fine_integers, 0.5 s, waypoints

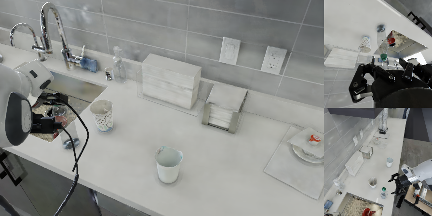R 324 443 415, 48 45 -75, -67 75 2, 88. Camera 91 -242 950, 56 50 -66, 67 -74 0
32391,44324,41461,-8640,22927,3537,8782

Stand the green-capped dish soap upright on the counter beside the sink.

31651,43043,41514,-8962,23022,3262,8798
